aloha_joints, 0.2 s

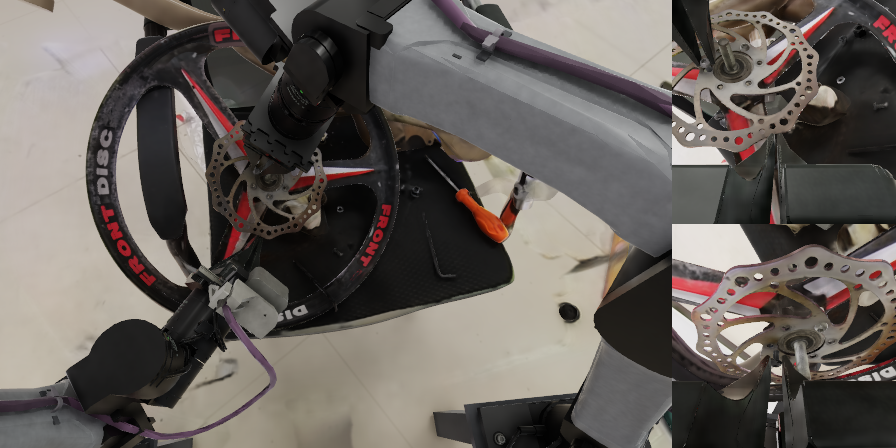R joints 44 117 109 -56 2 73, 335 49 640, 34 28 -90, -42 -81 -41, 8. L joints -57 94 9 82 -21 29, 250 66 584, 81 -59 -5, -53 -68 -51, 2. Camera 57 3 1044, 42 -8 -90, -9 -99 5
[-0.996, 1.636, 0.149, 1.435, -0.370, 0.511, 0.02, 0.764, 2.044, 1.907, -0.974, 0.033, 1.273, 0.09]

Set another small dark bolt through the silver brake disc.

[-0.996, 1.636, 0.149, 1.435, -0.370, 0.511, 0.02, 0.776, 2.105, 2.026, -1.058, 0.067, 1.278, 0.00]
